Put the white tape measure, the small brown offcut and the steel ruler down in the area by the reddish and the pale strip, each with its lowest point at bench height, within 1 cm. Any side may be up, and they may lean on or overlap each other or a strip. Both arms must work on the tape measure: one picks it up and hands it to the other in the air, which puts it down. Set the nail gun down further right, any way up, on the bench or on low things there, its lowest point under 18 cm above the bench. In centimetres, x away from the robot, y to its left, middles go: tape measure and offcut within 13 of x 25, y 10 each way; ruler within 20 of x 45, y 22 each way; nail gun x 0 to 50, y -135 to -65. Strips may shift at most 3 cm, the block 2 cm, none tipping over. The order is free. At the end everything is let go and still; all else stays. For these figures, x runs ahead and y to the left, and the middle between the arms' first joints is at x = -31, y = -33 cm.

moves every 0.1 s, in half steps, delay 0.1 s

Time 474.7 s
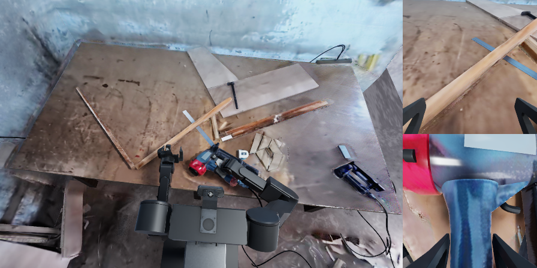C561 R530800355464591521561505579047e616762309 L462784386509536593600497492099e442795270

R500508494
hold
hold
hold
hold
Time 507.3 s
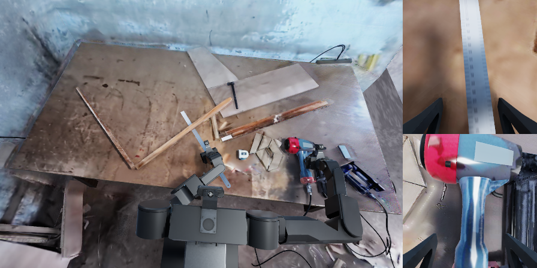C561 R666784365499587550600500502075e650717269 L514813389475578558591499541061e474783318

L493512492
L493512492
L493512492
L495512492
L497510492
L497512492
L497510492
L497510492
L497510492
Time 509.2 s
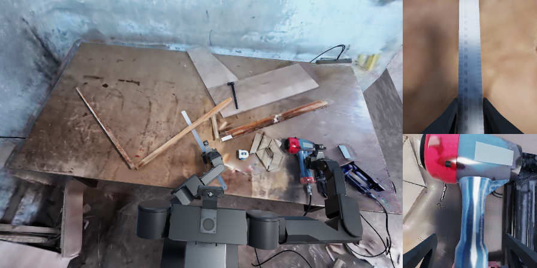C561 R666784365499587550600500502075e650717269 L514813388475579556590498543027e474784318

L502502506502502500473
hold
hold
hold
L494486494498504502490
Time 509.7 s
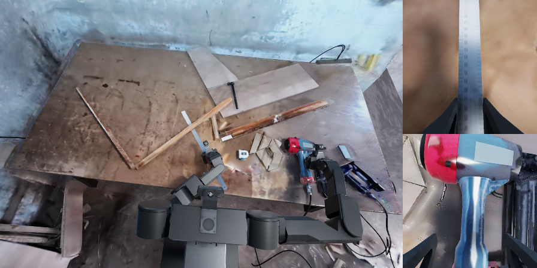C561 R666784365499587550600500502075e650717269 L514813388475579556590498543027e473784318

L487470491496504502490
L477464486502508502490
L475460482506514500490e465524462
R470498502500500500509 L473464456508522499490e455540427
R442498504500502500508 L472478426503522492490
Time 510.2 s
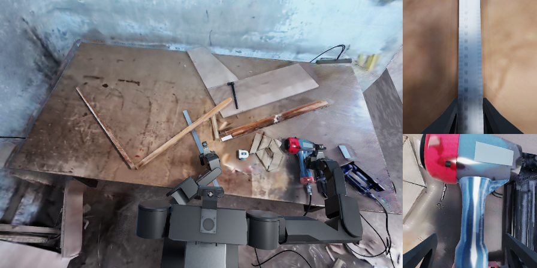C561 R666783365500587550600500500077e650717269 L510811381477582553594504535027e466786314

R388498506500494500505 L463472429510528495490
R360502508502492502500 L461468433512530495490
R340502510502490504500 L465466430510534495490e420516418
R338506508502492504500 L467466428510536495490e417510412
R330514511502490504500 L455470427505532490490
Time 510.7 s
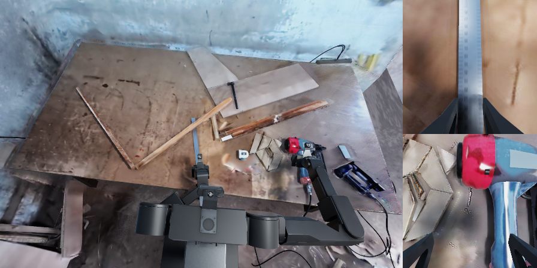C561 R645781367505585552600498494084e649718269 L501812361493582556600503508027e446792295

R324518511502490506500 L440468442510538495490
R326516513503490508500e473600542 L440466446512538497490
R331506519507490508500e464604551 L450468444508538497490e383456461
R335512518507494510500 L467456462510530497490e416462474
R339510516504494506500 L474446480512516495490
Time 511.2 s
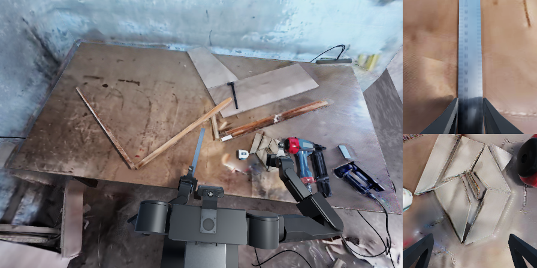C561 R611786369506585552600498493084e644737278 L489812343513583554597501475027e420787282

R343516514504494506500 L490418501516508493490
R343518514504492506500 L498398506516504493490
R370518510502492506500 L507388514519502491490
R392512510502492506500 L508388521521502490490
R444502506 L508418525520500493490
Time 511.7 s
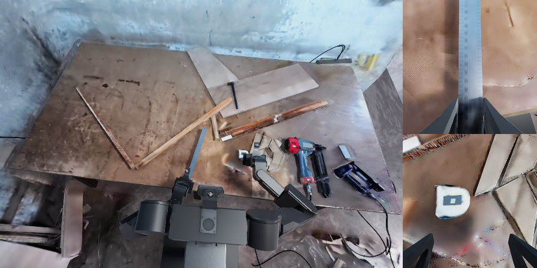C561 R580791372504584554600499494084e631754294 L486798339517581556595501470027e413784281

R468498504 L506446524516500493490e507502514
R488494503 L505468516510500495490
R490494503 L507470514510498493490
R490496503 L509472509508500493490
R492496503 L509472509508500493490
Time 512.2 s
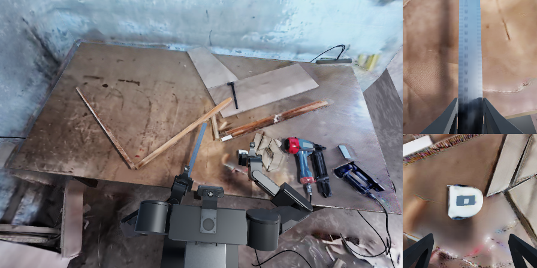C561 R576791373503584554600500495084e628756297 L485793341517579560595502470027e414784283

R492496501 L507478510508500495490
R492498501 L505484510506500498490
R494498500 L501488508
R496498500 L500492506
L500496502
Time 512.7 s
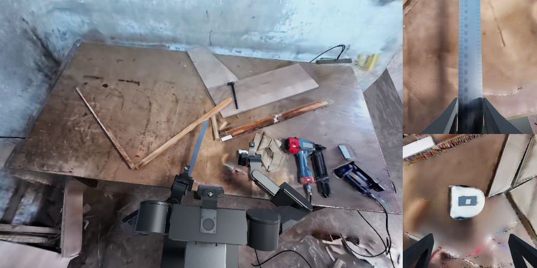C561 R575791373503584554600500495084e628757297 L486790342519577561595501470027e414784284

hold
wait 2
R497522516 L484500525
R496544532 L467500549498500500490
R503566538 L436502583498496506490
R513574537494506498500 L413510603499494510490
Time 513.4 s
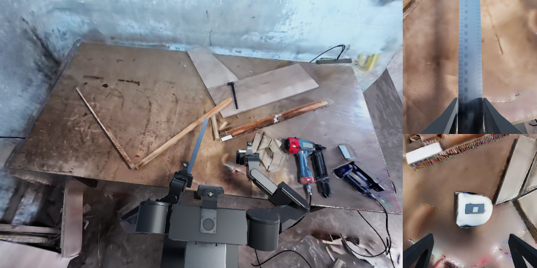C561 R572794377501582557600501498084e626759298 L485788347524576560595496469027e412781288

R518570533494508498500 L404514613499492512490
R516568527494506498500 L404514613497492510490
R516564523494506498500 L402512616497492510490
R518564521492506499500 L398514616495492510490
R517546511494504498500 L396514616495490508490
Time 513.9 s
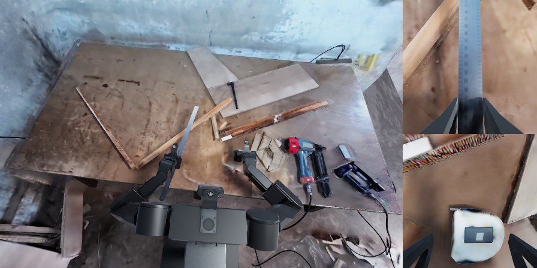C561 R572806385502582557600500497084e620763301 L469789374522578559595497469027e400769299

R518526503496506498500 L394516616495488508490
R514514499 L394516614493488509490
R512514497 L392514612492490507490
R512514497 L390514612492488507490
R512514497 L386516613492486507490
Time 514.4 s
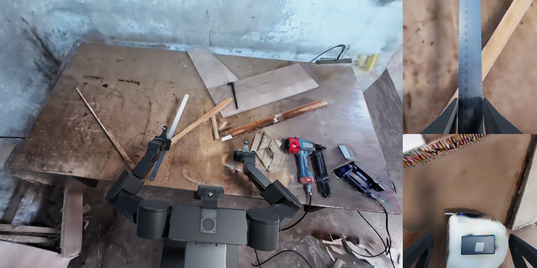C561 R573809386502583556600499497084e619764302 L451790401519580557595499470027e397760311

R510512497496502500460 L390516610492488505490
R506506498498502500460 L394518608490488505490
R506472498498502500460 L397520604488488503490
R502440498498500500460 L411526601488490501490
R484410503500496506460 L426538578490490501490
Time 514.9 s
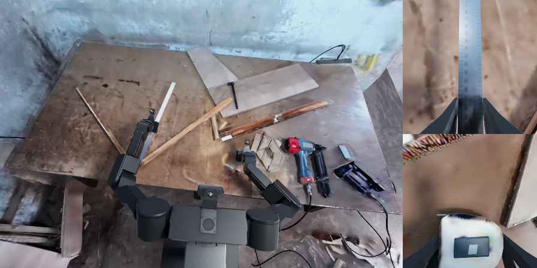C561 R574809385503586551600500493064e619764303 L429789432515581556596502472027e401749328

R473382514505494512460e510474523 L430546557490488501490
R439390519500494526490e488488533 L448574524488492501490
R411408519493496541490 L464588507490492501490
R383434517489494547490 L475590492492494501490
R381446519490494549490 L483578489492494501490
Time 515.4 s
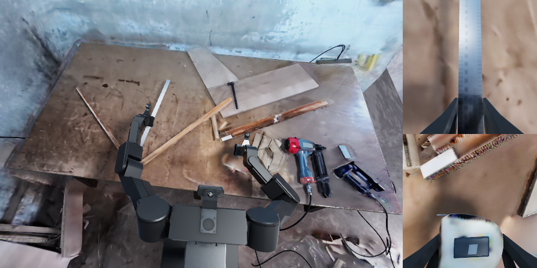C561 R562792386484589543598520493064e617762309 L421799441514582555597501475027e408743339

R389458514486496549490 L483560491494496502490
R397462520483498547490e447512540 L485550493494496502490
R399466521483498547490e447510538 L486530495
R408464525485500543490 L488516495
R399466519481498547490 L486506495498498500519
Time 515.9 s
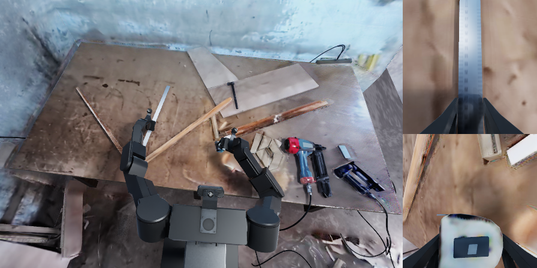C561 R533784388445579528580559490064e601768317 L421810441512584553597501477027e413744342

R395470516481498547490 L488502497500500500520
R397472516479498548490 L488504497498498500517
R399476512477498548490e421520514 L483508493
R399480512477498548490e421518510 L487484485
R403482511479498546490 L492454479
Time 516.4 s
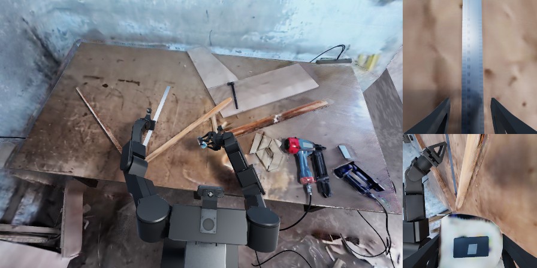C561 R505777390415551513548585478064e580774321 L420810441512584553597501477045e412744341

R399480512477498548490 L513424463511508491540
R394486506475496548490 L518418445517512485540
R410494505477498542490 L538434417522520476535
R426496505479498536490e448498504 L559444407528524466516e448556388
R464502503487500519490e488494507 L569454399529528464506e460556387
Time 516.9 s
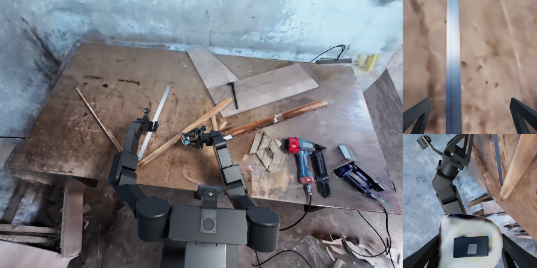C561 R480770393401514505511592463064e560777322 L426793429529575560594488469091e399750324

R494514502 L569456399529526458500
L557454398529524464500
R506496504 L553454398529522464500
R506496504e525490512 L558458395527524462500
R506496504e529488514 L561460397525524462500
